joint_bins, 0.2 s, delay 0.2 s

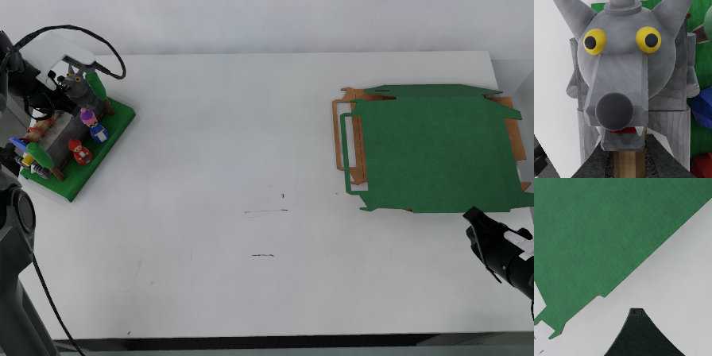R joints -15 50 -37 19 48 21, 226 -298 176, 64 11 -76, -53 -66 -53, 0. L joints 13 125 -114 -8 70 44, 492 395 114, 25 2 -97, -45 -88 -13, 18. Camera 4 -3 850, 42 1 -91, 0 -100 -1

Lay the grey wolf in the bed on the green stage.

128 128 128 128 128 128 0 128 128 128 128 128 128 99
